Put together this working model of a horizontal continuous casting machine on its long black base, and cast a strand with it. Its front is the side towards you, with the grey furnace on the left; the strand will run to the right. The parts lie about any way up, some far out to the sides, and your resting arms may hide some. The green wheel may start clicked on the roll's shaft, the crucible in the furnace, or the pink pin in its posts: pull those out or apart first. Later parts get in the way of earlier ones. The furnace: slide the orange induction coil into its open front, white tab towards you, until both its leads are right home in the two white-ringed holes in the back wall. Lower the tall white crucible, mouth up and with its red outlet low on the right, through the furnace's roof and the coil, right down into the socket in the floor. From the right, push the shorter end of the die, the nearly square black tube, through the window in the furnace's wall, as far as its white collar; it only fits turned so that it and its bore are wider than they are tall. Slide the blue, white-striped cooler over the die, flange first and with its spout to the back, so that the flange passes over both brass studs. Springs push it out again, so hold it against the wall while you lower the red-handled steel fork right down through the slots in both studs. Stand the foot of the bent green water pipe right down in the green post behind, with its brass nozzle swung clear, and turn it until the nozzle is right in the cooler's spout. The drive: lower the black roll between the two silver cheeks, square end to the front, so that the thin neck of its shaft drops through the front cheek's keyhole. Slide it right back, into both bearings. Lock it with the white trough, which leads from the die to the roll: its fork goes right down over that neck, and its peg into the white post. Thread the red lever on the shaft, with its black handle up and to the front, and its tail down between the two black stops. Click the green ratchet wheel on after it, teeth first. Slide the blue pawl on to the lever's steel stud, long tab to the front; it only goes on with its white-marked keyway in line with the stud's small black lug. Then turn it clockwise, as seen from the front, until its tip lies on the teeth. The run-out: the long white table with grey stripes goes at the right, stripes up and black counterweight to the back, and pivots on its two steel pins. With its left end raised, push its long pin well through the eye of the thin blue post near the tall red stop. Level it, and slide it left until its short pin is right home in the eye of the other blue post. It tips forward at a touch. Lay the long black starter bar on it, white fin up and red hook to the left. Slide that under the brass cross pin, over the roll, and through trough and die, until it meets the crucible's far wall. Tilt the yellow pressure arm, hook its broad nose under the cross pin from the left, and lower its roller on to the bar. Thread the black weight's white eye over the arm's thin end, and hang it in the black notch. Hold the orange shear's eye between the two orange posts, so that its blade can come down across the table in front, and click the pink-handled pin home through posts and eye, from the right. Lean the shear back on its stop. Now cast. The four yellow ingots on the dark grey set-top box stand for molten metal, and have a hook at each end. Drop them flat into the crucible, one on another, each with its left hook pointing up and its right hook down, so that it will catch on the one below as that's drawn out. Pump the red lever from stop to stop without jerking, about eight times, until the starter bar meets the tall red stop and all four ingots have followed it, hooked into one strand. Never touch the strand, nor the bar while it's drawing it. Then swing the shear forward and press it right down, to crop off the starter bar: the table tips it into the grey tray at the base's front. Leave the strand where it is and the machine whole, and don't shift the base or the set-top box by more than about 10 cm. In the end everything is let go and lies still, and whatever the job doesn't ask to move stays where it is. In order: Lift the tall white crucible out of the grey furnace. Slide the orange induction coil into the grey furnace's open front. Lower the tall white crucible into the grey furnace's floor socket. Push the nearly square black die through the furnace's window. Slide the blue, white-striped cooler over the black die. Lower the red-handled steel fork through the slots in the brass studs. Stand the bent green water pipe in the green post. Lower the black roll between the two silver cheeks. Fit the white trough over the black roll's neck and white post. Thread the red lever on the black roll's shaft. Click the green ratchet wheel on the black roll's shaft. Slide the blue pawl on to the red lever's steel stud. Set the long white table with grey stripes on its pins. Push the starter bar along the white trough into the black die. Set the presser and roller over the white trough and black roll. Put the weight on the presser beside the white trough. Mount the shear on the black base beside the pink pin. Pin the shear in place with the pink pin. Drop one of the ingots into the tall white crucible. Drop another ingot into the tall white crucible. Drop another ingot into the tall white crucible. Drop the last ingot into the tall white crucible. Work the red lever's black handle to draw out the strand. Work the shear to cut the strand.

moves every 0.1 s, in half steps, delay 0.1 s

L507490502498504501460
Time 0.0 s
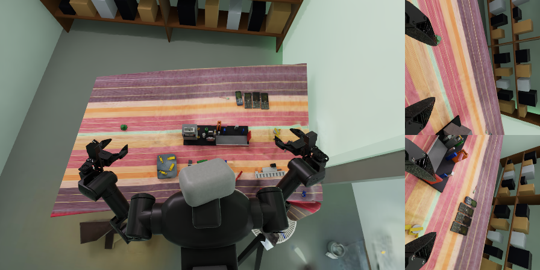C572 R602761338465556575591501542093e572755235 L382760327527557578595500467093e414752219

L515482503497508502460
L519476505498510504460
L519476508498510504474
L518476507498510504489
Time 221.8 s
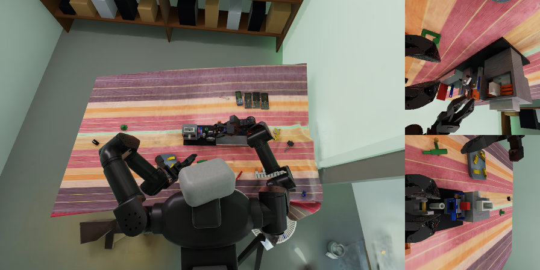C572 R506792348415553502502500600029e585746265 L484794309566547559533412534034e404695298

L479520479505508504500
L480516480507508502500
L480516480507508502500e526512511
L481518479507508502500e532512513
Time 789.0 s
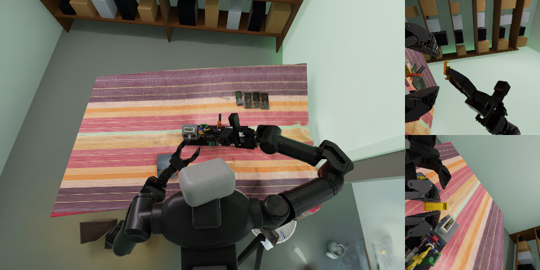C572 R494748331418550527551545573016e621694274 L487751320568477570573517434057e407743204

L491504494
L495504496
L497504500
hold
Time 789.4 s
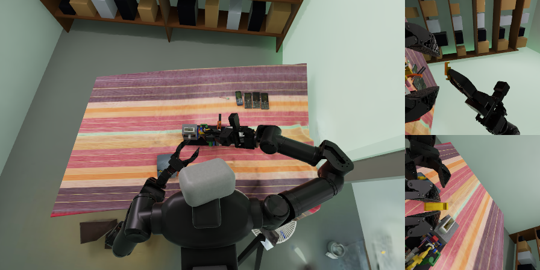C572 R494748331418550527551545573016e621694274 L485751320568477570574517434057e407743203

hold
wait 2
R494500505502496499490 L491510502497498500500
R489500508505492496490 L484520502494498499500
R487496512508490494490 L481526502491498502500
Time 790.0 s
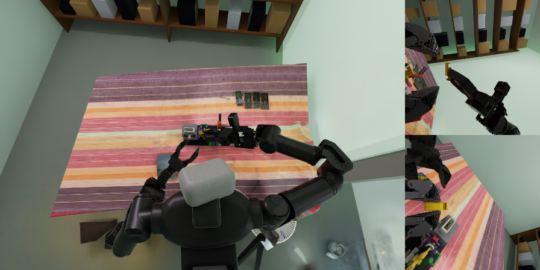C572 R493749331418551526550544574016e620694276 L484752320567478571574516435057e407742203

R487494515508490494490 L481526502492498503500
R487494515508488494490 L481524505492498503500
R491496512508492497490 L485518504
R491494512506494498490 L487518502495500504500
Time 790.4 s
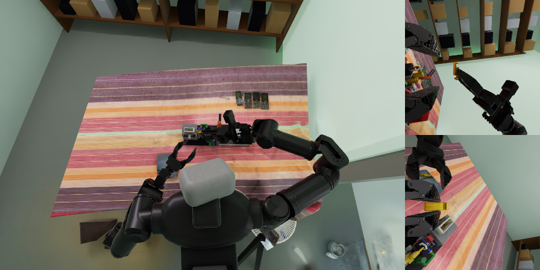C572 R490749333418553522546539580016e617694280 L481757320566482573575514435057e405741202

R490496510505492496490 L484522502494500502500
R488496511506492495490 L480526503492498503500
R490496513506492495490 L480528503492498503500
R488496511506490495490 L480526503491498502500
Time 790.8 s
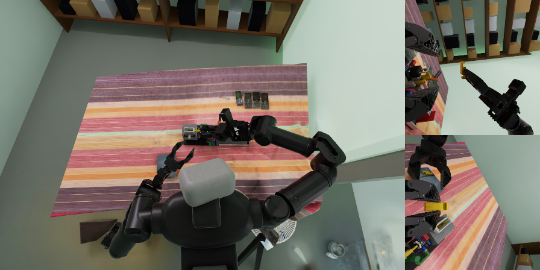C572 R488749335418554519543535583016e615694284 L478761321566486573575512435057e403740202

R490494513508492497490 L481526505491498502500
R493494510506494498490 L487520502492498503500
R492498509505494496490 L486522501494498505500
R488498511506492495490 L482520503494498502500
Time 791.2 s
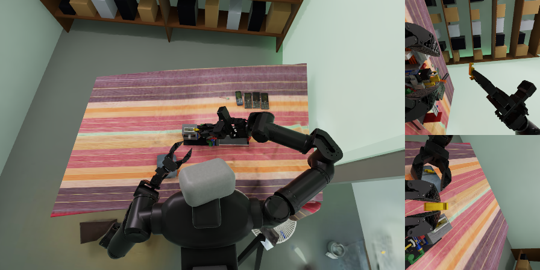C572 R486749336419556517539531587016e612693287 L474765322566491575575510435057e402739202

R488496511506490495490 L480524503494498502500
R490496513506492495490 L480528503492500503500
R490498513506492495490 L480528503491498502500
R488498511506490495490 L481526505492498503500e502498493
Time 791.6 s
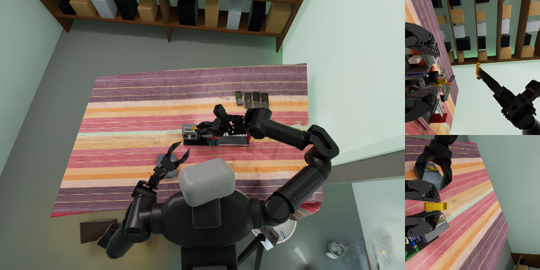C572 R484749338420558514535526590016e609692290 L471770322565495576576508435057e401738202

R492498509505494496490 L486520501492498503500
R490502510505494496490 L482518503494498502500
R488510511506492495490 L482520503494498502500
R485510514506492495490 L479526506492498503500
